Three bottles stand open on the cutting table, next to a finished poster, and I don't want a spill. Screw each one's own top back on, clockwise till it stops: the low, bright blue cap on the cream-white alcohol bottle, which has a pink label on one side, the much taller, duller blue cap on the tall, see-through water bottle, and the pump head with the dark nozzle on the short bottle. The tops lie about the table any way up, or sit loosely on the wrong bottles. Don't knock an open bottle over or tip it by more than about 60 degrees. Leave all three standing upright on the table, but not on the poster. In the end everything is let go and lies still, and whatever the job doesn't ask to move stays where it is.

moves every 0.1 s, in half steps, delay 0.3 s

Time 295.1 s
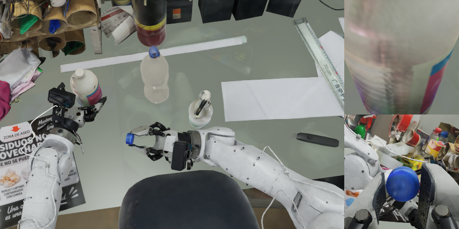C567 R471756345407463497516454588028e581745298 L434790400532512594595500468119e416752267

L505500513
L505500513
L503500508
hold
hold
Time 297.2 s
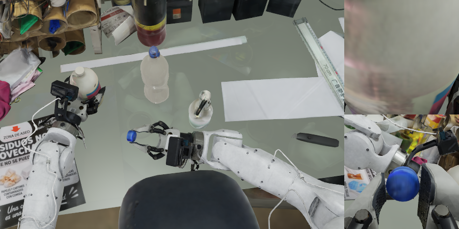C567 R472756347403480511518463591028e591743295 L438784400533512594594501467087e416752265

R504484500490510485490 L525494458
R502480500489508487490 L527498455500504498490
R505486507482512480490 L530494445500506500490
R504478502489508487490 L525496456
R502478502490510485490 L525496456500504498490e507510458
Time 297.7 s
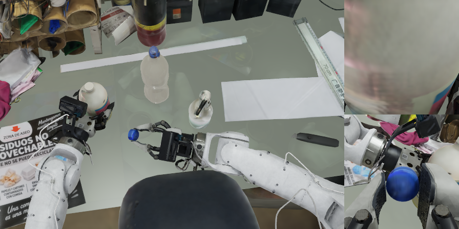C567 R473754347402498522521472594028e598739293 L445784389536512593593501464087e414756253

R505486507482514478490 L532494447502504498490e507510451
R502478502489508487490e502496502 L525496456
R502480502489508487490e497498506 L527496457500504500490
R504488504482514478490 L534492449502506500490
R498480500489508487490 L529494459
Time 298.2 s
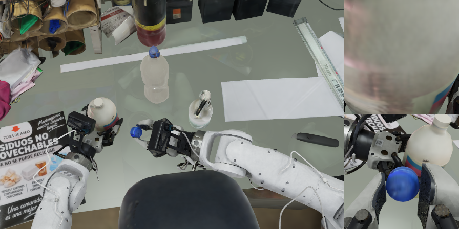C567 R474752349407518531527481594028e601735293 L452784376540513591592500460087e414758243

R498474500489508487490 L538496466500506500490
R504486502482512478490 L552492465502508500490
R496476502489508487490 L545494473502508498490
R496476504489508487490 L548496487500508498490
R502486502484510482490 L557492496500510500490
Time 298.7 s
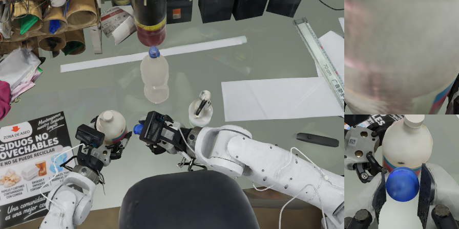C567 R476751350415539537535489593028e600734296 L459784367544513589590501456087e413759236

R498478502489508487490 L555490498502510498490
R498482502491508487490 L542486501504508498490
R500486502490508485490 L536490502502508500490
R498484502489508487490 L536492502502508498490
R498488502491506489490 L526492505
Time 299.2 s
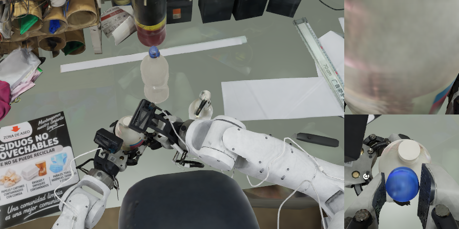C567 R476748351426555538542494590028e594730303 L472784363551513585586500449087e415760235

R500488502488508485490 L514492504
R504488504481514476490e452472535 L506492503
R501480506483514476490 L502492504
R497478506484512480490 L502492504
R500484504488510485490 L502492502
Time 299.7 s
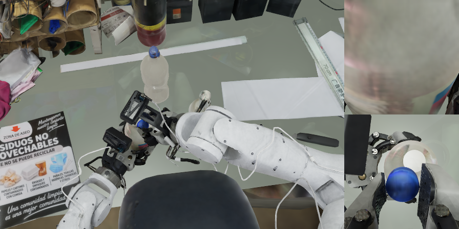C567 R478746352439570537550498587028e588725309 L478784363555512583583500445087e417760237

R500488504488510485490e473440527 L502494502
R504488502484510480490e471426529 L502494502
R505484509488510481490 L500496502
R499488506495504491490
R496496500
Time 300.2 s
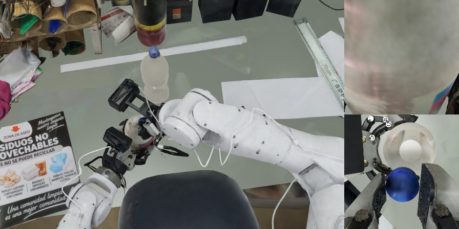C567 R478744353456584531559501581028e578716316 L478783363554512583584500445087e417760237

hold
hold
hold
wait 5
R489506511
R480512518
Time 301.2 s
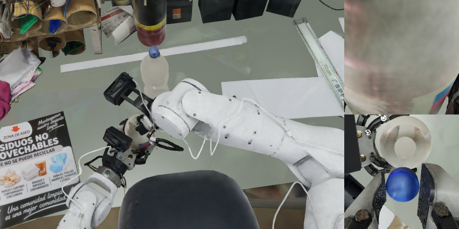C567 R478742354462588529561500579028e574710318 L478783363555512583584500445087e417760238

R480512518
R484514514e493472505
R489514511e497466506
R496510514
R497510512
R495508506
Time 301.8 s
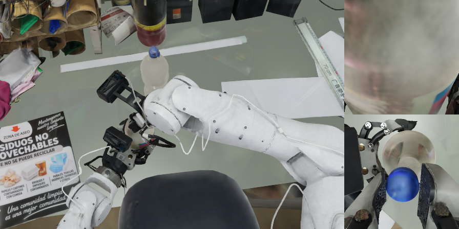C567 R473745356461588528561501580028e571708319 L478783363555512583584500445087e417760238

R498510504e502480502
R500516502e504478502
R506514505
R504508504
hold
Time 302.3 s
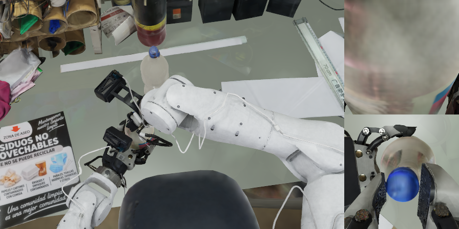C567 R472747358462588528561501579028e571705320 L478783363555512583584500445087e417760238

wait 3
R504506500
R504512500
R504516500
R502516500
R502510500e502492500
